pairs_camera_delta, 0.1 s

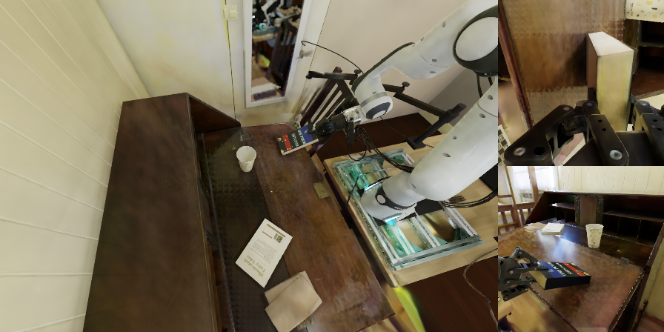R 319 -167 900, -88 33 35, -47 -42 -78, 30. Camera 746, 1 -52 -85

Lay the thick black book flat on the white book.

position x=+4 y=-16 z=-41 rotation rx=-0.5 ry=+1.3 rz=-0.8 grip=-17
